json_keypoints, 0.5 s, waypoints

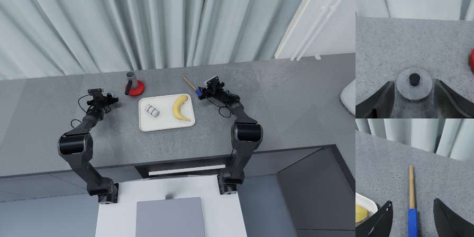R 483 -227 97, 79 46 -41, 51 -86 2, 42. L 493 323 56, 86 5 -50, 6 -100 0, 43. Camera -178 -44 917, 50 -3 -87, -7 -100 -1
{"right": {"points": [388.2, -281.8, 146.5, 467.0, -200.2, 96.4, 498.7, -254.1, 97.5]}, "left": {"points": [389.9, 316.4, 116.6, 495.4, 291.4, 56.4, 491.4, 354.2, 56.1]}}

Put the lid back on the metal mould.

{"right": {"points": [388.3, -281.9, 146.5, 466.7, -199.7, 96.4, 499.0, -254.5, 97.5]}, "left": {"points": [429.8, 317.7, 84.0, 535.3, 291.6, 23.6, 531.4, 355.9, 23.5]}}
